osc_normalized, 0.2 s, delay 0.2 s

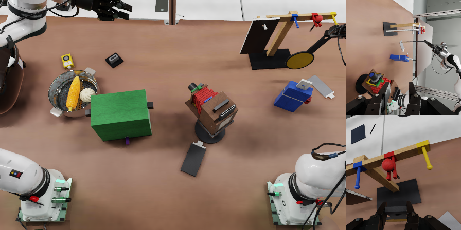R 601 -675 329, 59 21 -78, -2 -96 -27, 35. L 517 158 502, 0 -91 -42, 1 -42 91, 33. Camera -151 -7 1105, 42 0 -91, 2 -100 1

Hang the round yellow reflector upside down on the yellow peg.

[0.041, -0.107, -0.007, -0.105, -0.034, 0.044, 1.00, 0.000, 0.000, 0.000, 0.000, 0.000, 0.000, 0.25]
